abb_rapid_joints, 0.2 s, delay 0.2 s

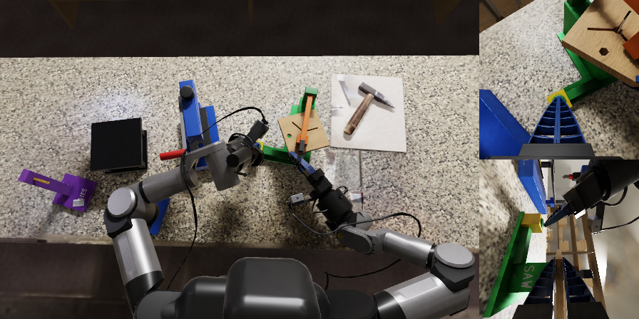R joints -42 -78 77 -120 82 42 -35, 451 -123 108, 78 63 0, 0 -1 100, 14. L joints -75 44 -53 -101 59 73 56, 493 -4 75, 47 -35 -81, -60 -80 0, 0. Camera 147 1 1083, 28 5 -96, 2 -100 -4
T_ROB_R: MoveAbsJ [-42.2,-78.4,76.9,-120.5,82.1,42.5,-35.2], vmax, fine, tool0;
T_ROB_R: g_MoveTo 14.0;
T_ROB_L: MoveAbsJ [-75.2,44.2,-53.2,-100.8,59.0,73.1,56.2], vmax, fine, tool0;
T_ROB_L: g_MoveTo 0.0;

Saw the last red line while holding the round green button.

T_ROB_R: MoveAbsJ [-41.7,-78.9,77.3,-121.9,81.7,43.0,-36.5], vmax, fine, tool0;
T_ROB_R: g_MoveTo 0.0;
T_ROB_L: MoveAbsJ [-74.9,44.1,-53.4,-100.8,59.2,73.3,56.2], vmax, fine, tool0;
